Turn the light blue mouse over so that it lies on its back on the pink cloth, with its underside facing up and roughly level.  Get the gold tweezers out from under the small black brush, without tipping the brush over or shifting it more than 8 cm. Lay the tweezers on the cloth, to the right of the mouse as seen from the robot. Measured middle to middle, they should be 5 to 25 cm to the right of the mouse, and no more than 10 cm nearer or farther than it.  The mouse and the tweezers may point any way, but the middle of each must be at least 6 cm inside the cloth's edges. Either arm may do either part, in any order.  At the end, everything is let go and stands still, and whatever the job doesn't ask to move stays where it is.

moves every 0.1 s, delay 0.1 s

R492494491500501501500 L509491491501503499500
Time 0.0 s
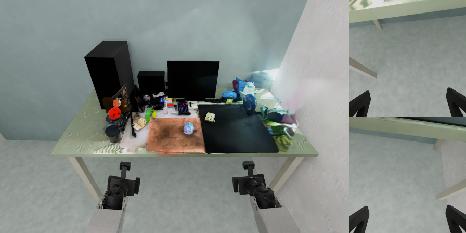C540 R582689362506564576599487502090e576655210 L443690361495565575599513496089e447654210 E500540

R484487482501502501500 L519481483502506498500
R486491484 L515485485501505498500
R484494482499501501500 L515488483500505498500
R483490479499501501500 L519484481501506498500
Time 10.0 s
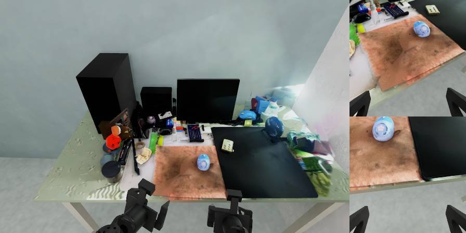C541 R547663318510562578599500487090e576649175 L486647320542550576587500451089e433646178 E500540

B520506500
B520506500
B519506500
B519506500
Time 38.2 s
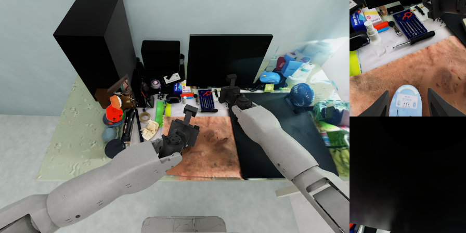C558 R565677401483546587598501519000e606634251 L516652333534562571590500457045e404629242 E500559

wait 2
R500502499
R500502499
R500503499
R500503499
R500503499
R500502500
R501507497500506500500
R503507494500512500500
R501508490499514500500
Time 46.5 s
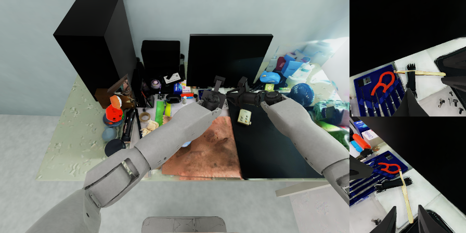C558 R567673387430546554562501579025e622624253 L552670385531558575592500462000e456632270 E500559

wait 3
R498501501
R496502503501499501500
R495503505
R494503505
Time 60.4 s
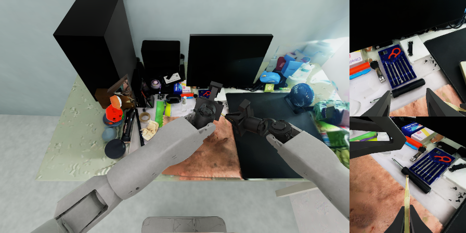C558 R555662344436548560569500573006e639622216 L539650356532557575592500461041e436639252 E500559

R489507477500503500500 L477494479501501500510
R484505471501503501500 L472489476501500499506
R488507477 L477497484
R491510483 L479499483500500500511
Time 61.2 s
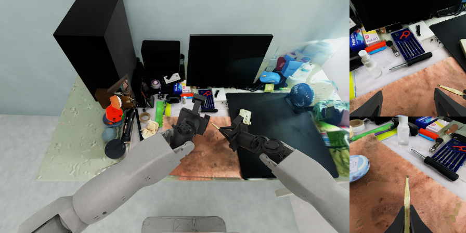C558 R549667333439547563572500570006e637624206 L521648341533558575591501459061e417637239 E500559

R496515494 L478494479500501499510
R494517493 L473491474501501499506
R498513496 L478498483
R499512496 L479498483500500500510
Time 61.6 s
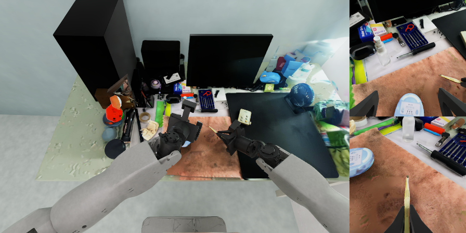C558 R547671331438547563572500570006e635626205 L512647333533558574591501458070e407633232 E500559

R498515496 L478493479500500499510
R497517495 L475490476501501499505
R497514495 L478498482
R498507497 L483498486500500500510e483491483
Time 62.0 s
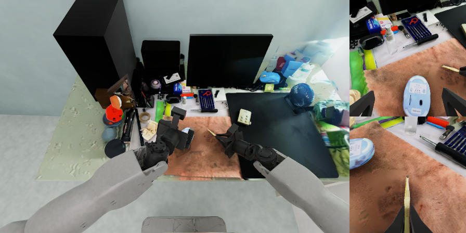C558 R546676329438547563571500570006e634627204 L503646326534558574591501458081e397629225 E500559

R500503500 L486494488501500499510e487492484
L489494486501501499506
L490497488
L490497492
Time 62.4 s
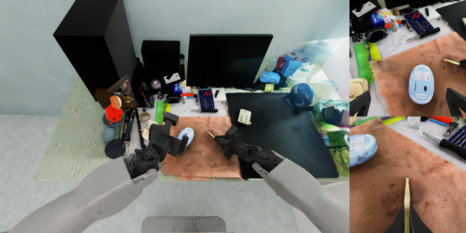C558 R546677329438547563571500570006e634627204 L500645321535558573590500457089e392626221 E500559

L493494495
L494495494
L494495494
L494496495
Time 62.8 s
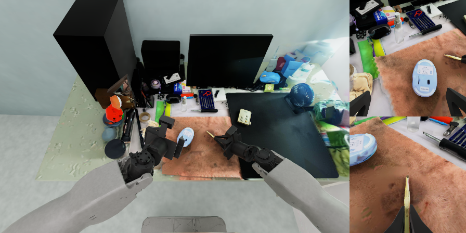C558 R546677329438547563571500570006e633627203 L497645319535558574590501457089e389623218 E500559

L495496495
L497495497
L499495498
L501496500
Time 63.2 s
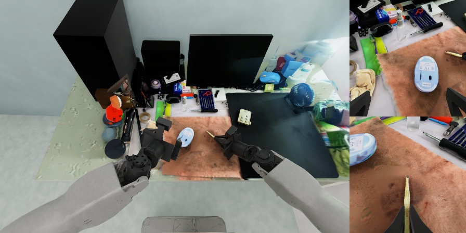C558 R546677329438547563571500570006e633627203 L495645318535558574590501457089e387621217 E500559

L501496500
L501496500
L501496500
L501496500
L500498500
hold
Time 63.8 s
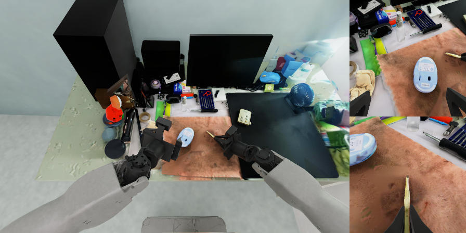C558 R546677329438547563571500570006e633627203 L496644318535557574590500457089e387621217 E500559

hold
hold
R500500499500500500522
R500500499500500500522
R500500499500500500513
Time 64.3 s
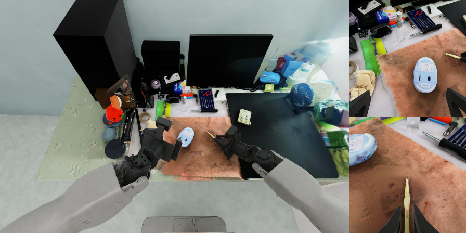C558 R546677329438547563571500570026e633627203 L495644318535557574590500457089e387621217 E500559

hold
R503485497
R506471495
R512459488500500500534
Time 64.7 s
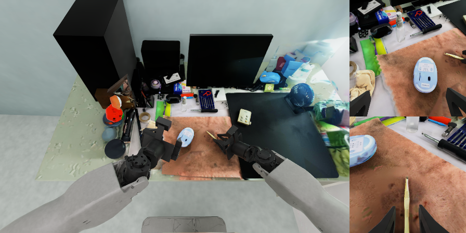C558 R547672329438547563572500570027e636625202 L495644318535557574590500457089e387621217 E500559

R518457484500500499534
R519459477499499499540
R519461475498499499533
R511478483499499499521
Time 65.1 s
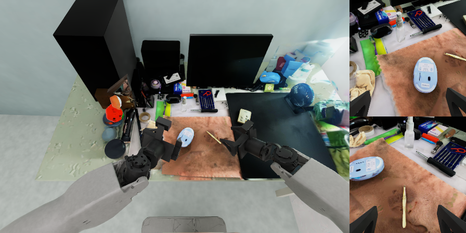C558 R555653323439546564572500569084e644617198 L495644318535557574590500457089e387621217 E500559

R503496491499499499507e504494493
R498505496e496504496
R498503498
R500502499
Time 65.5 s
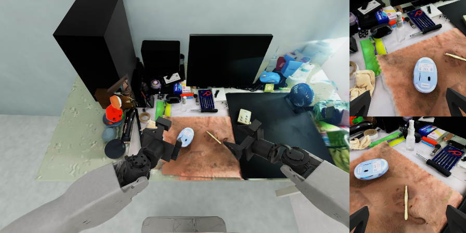C558 R555651321438546564572500569090e647613195 L495644318535557574590500457089e387621217 E500559

hold
hold
hold
hold
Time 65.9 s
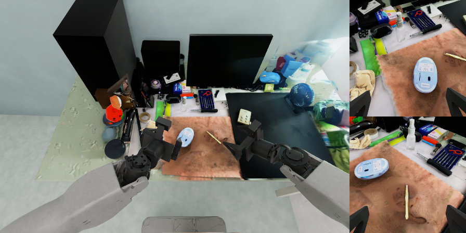C558 R555652321438547564572500569090e647613195 L495644318535557574590500457089e387621217 E500559

hold
hold
hold
hold
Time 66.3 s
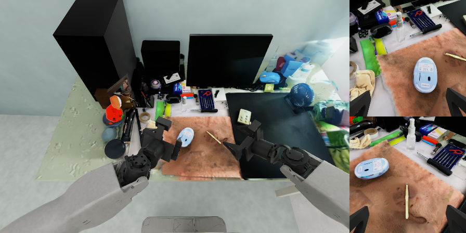C558 R555652321438547563572500570090e647613195 L495644318535557574590500457089e387621217 E500559

hold
hold
hold
hold
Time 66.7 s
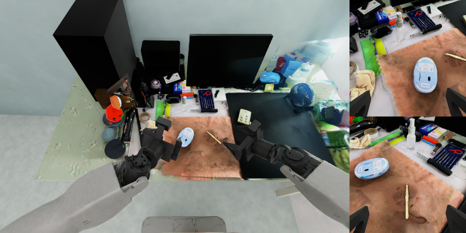C558 R555652321438547563572500570090e647613195 L495644318535557574590500457089e387621217 E500559

done
